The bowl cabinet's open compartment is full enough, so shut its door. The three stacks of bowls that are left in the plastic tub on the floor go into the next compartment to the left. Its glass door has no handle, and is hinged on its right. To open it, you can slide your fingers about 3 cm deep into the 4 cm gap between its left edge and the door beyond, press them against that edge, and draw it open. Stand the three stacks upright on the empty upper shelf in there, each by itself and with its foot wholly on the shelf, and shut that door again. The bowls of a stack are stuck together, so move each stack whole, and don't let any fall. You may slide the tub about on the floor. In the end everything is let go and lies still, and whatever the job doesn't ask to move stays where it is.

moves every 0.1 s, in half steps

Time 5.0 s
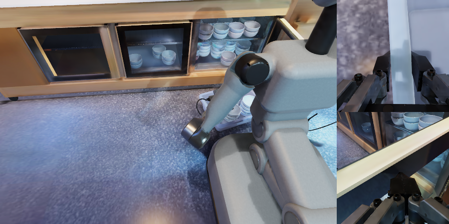C550 R684653500424541551555499583000e757628372 L570772482486588546596500530023e531684373

R428500495498500500500 L420498496
R420500494 L404498496501498506500
R420500496500500500500 L404500494503498506500
R422500500 L408502493e446454495
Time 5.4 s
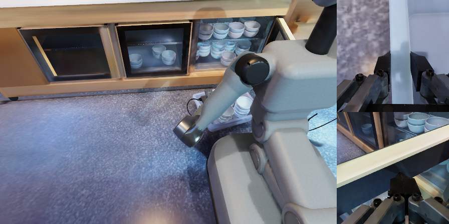C550 R670653501425541552557499582000e758627376 L556771482486587548596499529022e522677371

R419500502500500500500 L408504491e450454497
R421500508 L402504492499500506500
R423502510500500500500 L402506490501500506500
R426502515 L402506490499498506500
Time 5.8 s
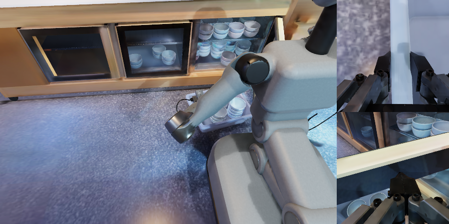C550 R655653504426541554559499581000e763625388 L542771482487586550596499528021e513668371

R426502515500500500500 L403506488499498506500
R428500521500502500500 L403506488499500506500
R429502523 L403506488499498506500
R431502527500500500500 L401506490499498506500e481468492
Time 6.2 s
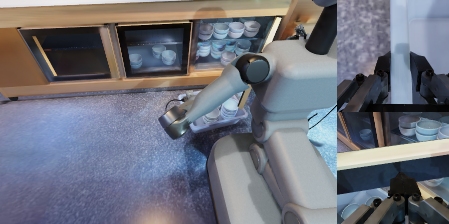C550 R641653510427541555560499580000e766618407 L527771481487585551596498527021e506660370

R436502532 L401506488499498506500e483468492
R440502536500502500500 L401504488499498508500
R443502543 L401504488499498508500
R445504545500502500500 L403504488
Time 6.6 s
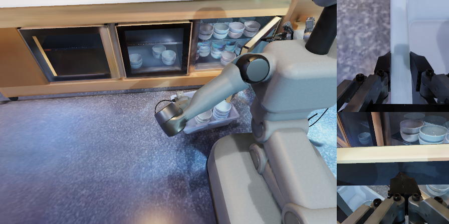C550 R629653518428540556561500579000e764608431 L513771480487584552597499526021e503654370

R451504549500504498500 L403506488500498504500
R452502553 L401504488
R452500555500502500500 L399506486499498506500
R458500560 L399504488499498508500
